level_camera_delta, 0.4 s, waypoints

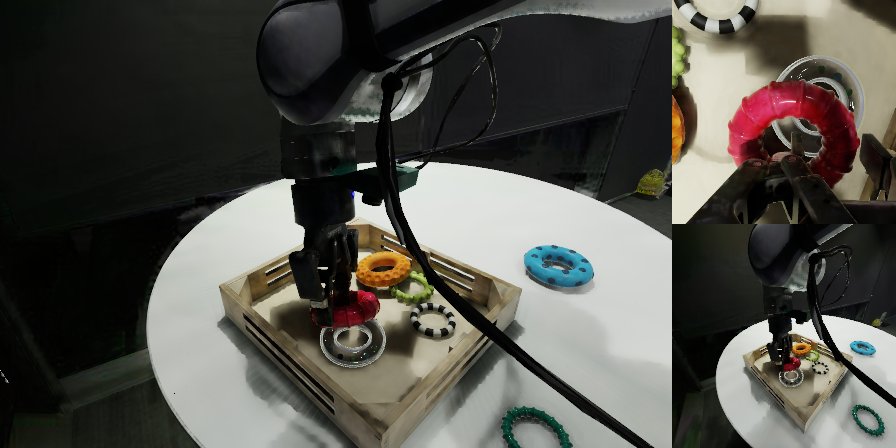R -15 327 363, 6 95 -32, -43 -26 -86, 47. Camera 376, -2 49 87, 100 4 0

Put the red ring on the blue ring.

R498500495498500504501
